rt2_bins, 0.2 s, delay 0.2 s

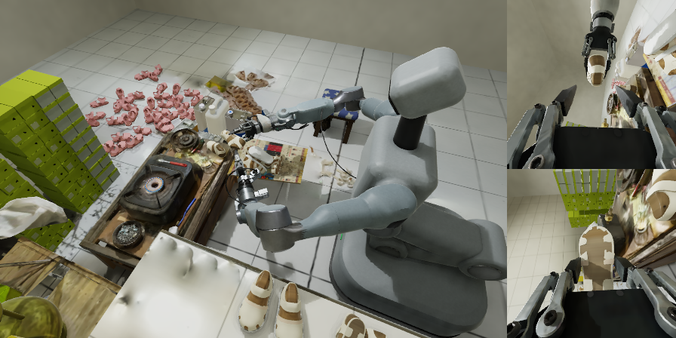R 671 -92 199, 69 72 -9, -8 -5 -100, 56. L 596 -1 192, 57 -82 11, -9 -19 -98, 72. Camera 220 738 1093, 24 -59 -77, -93 -37 0

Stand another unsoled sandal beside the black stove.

0 128 129 128 128 128 128 215 127 128 126 127 128 128 74
